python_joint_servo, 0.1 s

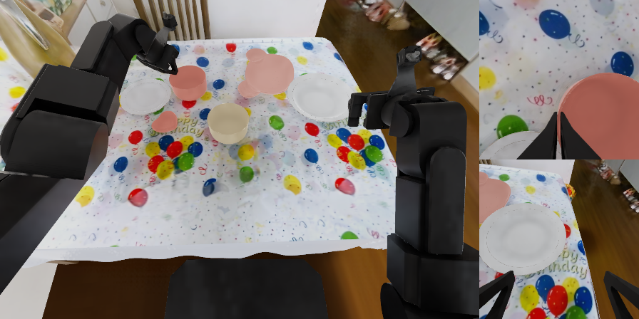R joints -8 11 -3 -117 -3 0 70, 560 -277 129, 82 -12 -57, -4 -99 14, 99. L joints 55 -15 -18 39 27 -32 -67, 771 220 54, 37 -27 -89, -52 -86 5, 3. Torso joints 100. Base. Camera 215 25 473, 50 0 -86, 0 -100 0
right.servo_j([-0.139, 0.200, -0.052, -2.040, -0.061, 0.006, 1.225])
right.gripper.move(0.099)
left.servo_j([0.953, -0.257, -0.306, 0.686, 0.474, -0.552, -1.163])
left.gripper.move(0.003)
torso.move(0.100)
base.move(0.000, 0.000, 0.000)

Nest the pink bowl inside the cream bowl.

left.servo_j([0.953, -0.257, -0.307, 0.684, 0.473, -0.556, -1.162])
left.gripper.move(0.000)
